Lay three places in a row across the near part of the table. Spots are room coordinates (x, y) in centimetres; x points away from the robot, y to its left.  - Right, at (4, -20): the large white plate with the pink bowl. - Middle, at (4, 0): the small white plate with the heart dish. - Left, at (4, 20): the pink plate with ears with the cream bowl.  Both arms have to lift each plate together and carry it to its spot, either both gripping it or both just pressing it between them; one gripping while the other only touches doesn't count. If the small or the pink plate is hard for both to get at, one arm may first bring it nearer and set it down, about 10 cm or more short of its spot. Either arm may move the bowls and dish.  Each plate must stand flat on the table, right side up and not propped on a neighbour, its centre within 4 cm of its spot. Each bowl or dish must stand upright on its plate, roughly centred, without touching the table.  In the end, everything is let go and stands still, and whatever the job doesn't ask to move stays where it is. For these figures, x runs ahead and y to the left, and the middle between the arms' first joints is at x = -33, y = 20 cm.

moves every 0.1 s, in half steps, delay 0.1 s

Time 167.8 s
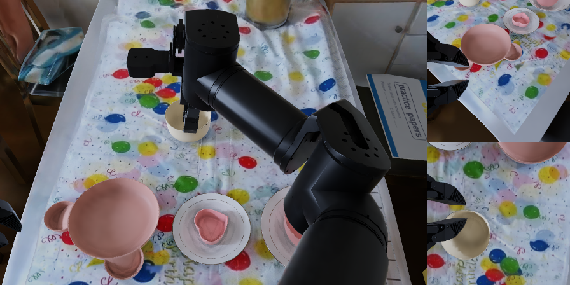C551 R487655390487599506495494600023e535595311 L420639319536592515431538438023e327603265

R501508502
R499506503
R498508501
R497510499
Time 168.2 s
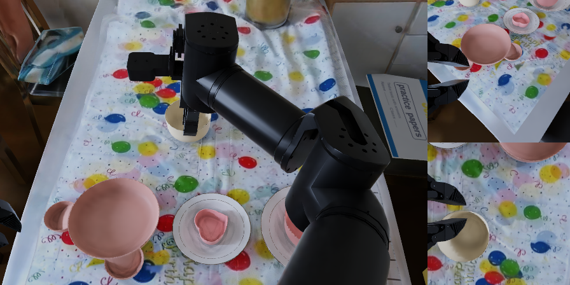C551 R488657391487599506495493600023e535594312 L420639319536592515431538438023e327603265

R496510498
R496512498
R495512498
R496512498
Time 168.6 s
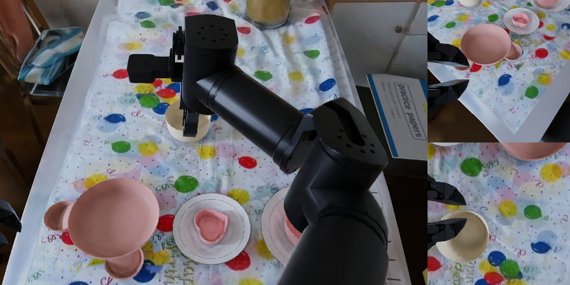C551 R487659391487599506496493600023e534595312 L420639319536592515431538438023e327603265

R496510498
R497510499
R496512498
R496508498
